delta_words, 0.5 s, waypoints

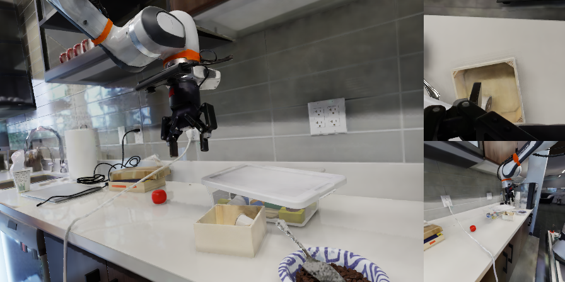R -59 61 575, -1 97 -26, -81 14 56, 88. Camera 274, -1 6 100, 99 10 0

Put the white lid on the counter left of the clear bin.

R right 37 up 8 away 10 tipaway 5 ccw 24 tipright 3 close 10
